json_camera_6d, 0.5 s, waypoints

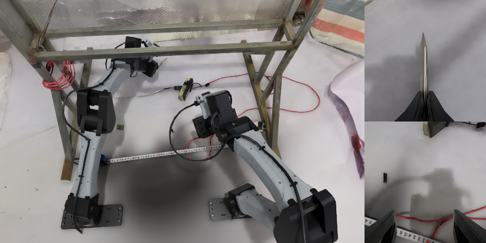R 76 -2 784, -26 -10 96, 90 -38 21, 59. L -123 -255 1021, 45 -16 88, 78 54 -30, 7. Camera 826, 0 -47 -88
{"right": {"position": [0.076, -0.002, 0.784], "rotation": [-0.344, -0.920, -0.187, 0.902, -0.379, 0.207], "gripper": 0.059}, "left": {"position": [-0.123, -0.255, 1.021], "rotation": [0.429, -0.824, -0.371, 0.783, 0.544, -0.302], "gripper": 0.007}}

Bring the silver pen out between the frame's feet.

{"right": {"position": [0.075, -0.002, 0.784], "rotation": [-0.344, -0.920, -0.187, 0.902, -0.379, 0.207], "gripper": 0.060}, "left": {"position": [-0.151, -0.098, 0.924], "rotation": [0.433, -0.811, -0.393, 0.767, 0.560, -0.312], "gripper": 0.000}}
